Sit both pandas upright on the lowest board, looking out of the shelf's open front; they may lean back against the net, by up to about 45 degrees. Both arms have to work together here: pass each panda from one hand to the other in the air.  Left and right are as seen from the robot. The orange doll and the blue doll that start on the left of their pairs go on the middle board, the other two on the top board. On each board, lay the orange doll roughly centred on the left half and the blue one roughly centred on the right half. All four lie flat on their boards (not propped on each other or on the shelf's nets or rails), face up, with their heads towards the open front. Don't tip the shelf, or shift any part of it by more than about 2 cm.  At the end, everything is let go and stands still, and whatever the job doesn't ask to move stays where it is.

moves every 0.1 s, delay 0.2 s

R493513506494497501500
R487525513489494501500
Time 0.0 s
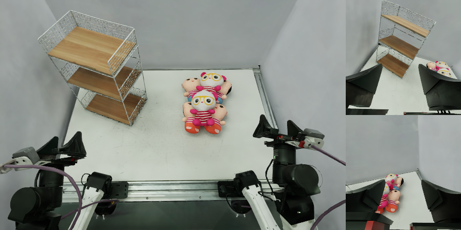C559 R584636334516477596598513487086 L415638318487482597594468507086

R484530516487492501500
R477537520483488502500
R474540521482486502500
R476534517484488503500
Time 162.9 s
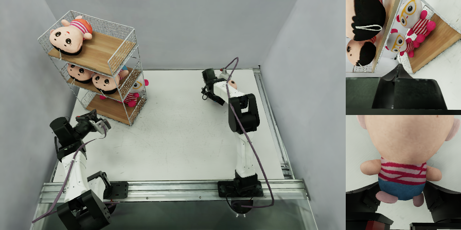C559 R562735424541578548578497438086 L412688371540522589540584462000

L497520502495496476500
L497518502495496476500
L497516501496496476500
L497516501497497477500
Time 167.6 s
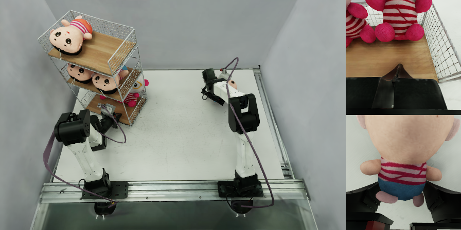C559 R562735424541578548578497438086 L426733395541520589591498459000

L499496504
L499498502
hold
hold
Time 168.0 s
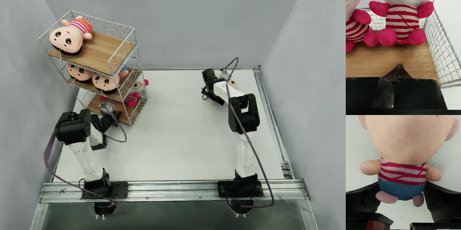C559 R562735424541578548578497438086 L426731397540517590592499460000

hold
L502500503
L503500505
L504501507
L504501508
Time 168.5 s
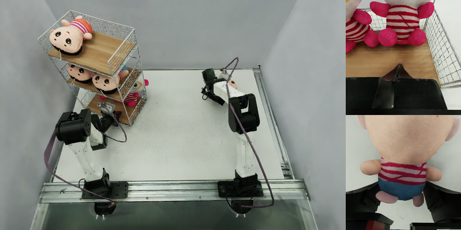C559 R562735424541578548578497438086 L427731397539517590592499460000

L504502508
L504502508
L504503508
L504503507
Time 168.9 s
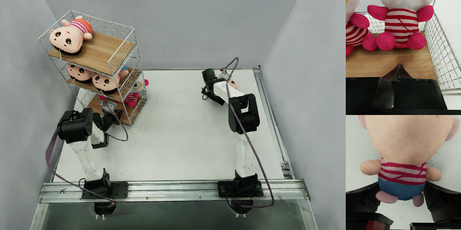C559 R562735424541578548578497438086 L428731400540516590592500460000

L504504507
L504504507
L504506507
L503506506497500500500
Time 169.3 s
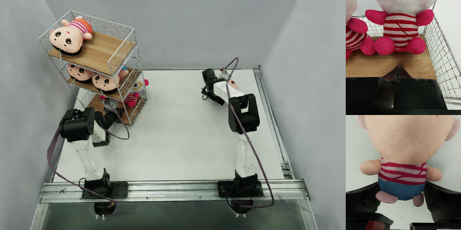C559 R562735424541578548578497438086 L430731402540515590592500460000

L503507506496500500500
L503507506496500500500
L504507507497500500500
L503507504497500500500
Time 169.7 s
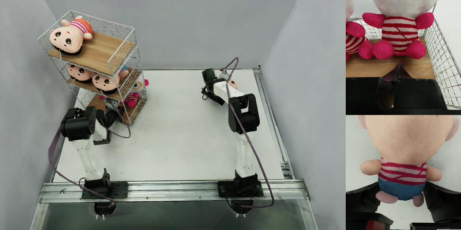C559 R562735424541578548578497438086 L431731405540515590591500459000

L503507504497499500500
L502506505497499499500
L502505506497499499500
L502506507497500500500
